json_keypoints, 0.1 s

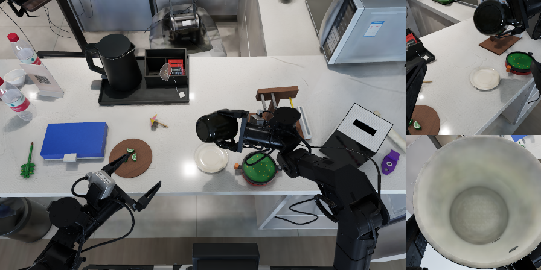R 404 -14 231, 30 95 -13, -57 6 -82, 87. L 252 179 282, 77 -64 -6, -64 -77 -3, 101. Camera 2 28 918, 48 1 -88, 1 -100 0
{"right": {"points": [368.3, -127.0, 246.8, 434.0, -17.0, 275.1, 373.7, -10.0, 187.5]}, "left": {"points": [159.7, 255.7, 289.3, 212.6, 132.5, 280.0, 290.4, 225.1, 283.2]}}

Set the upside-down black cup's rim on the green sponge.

{"right": {"points": [368.0, -134.9, 258.8, 421.4, -23.8, 275.1, 383.3, -17.0, 222.3]}, "left": {"points": [184.2, 236.2, 288.9, 228.8, 109.8, 279.1, 312.6, 197.1, 281.5]}}
